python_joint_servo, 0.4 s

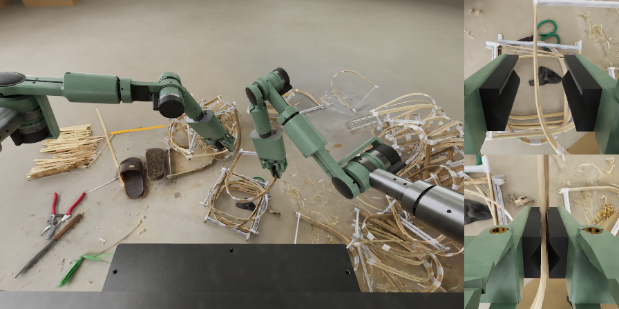R joints 158 -100 -103 -50 4 124 57, 576 -161 260, -5 -32 -95, -44 -84 31, 4. L joints 8 74 -1 -78 -79 52 -60, 659 23 306, 19 -40 -90, -35 -88 31, 31. Torso joints 16. Base. Camera 106 -1 899, 66 0 -75, 0 -100 0
right.servo_j([2.750, -1.753, -1.803, -0.866, 0.065, 2.157, 0.988])
right.gripper.move(0.004)
left.servo_j([0.132, 1.294, -0.023, -1.368, -1.379, 0.908, -1.054])
left.gripper.move(0.031)
torso.move(0.016)
base.move(0.000, 0.000, 0.000)

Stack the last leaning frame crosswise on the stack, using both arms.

right.gripper.move(0.000)
left.servo_j([0.225, 1.371, 0.031, -1.288, -1.294, 0.831, -1.099])
left.gripper.move(0.035)
